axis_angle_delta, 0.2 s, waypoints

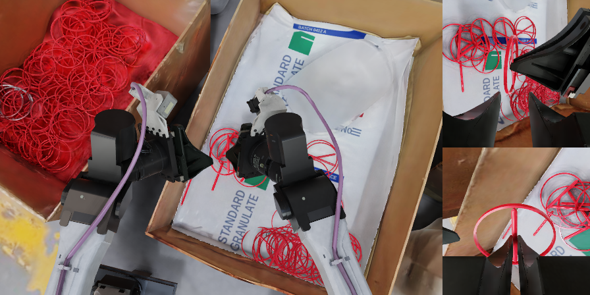R 352 64 359, 36 63 -69, 41 -77 -49, 5. L 323 118 401, 56 -63 -53, -14 -71 69, 32. Camera 231 57 1097, 17 4 -98, 23 -97 0

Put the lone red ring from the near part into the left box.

right rotation: 0.06 -0.99 0.09 0.2; gripper: 0.0
left position: -0.3 -0.2 -1.1; rotation: 0.32 0.92 0.22 1.9; gripper: 3.3
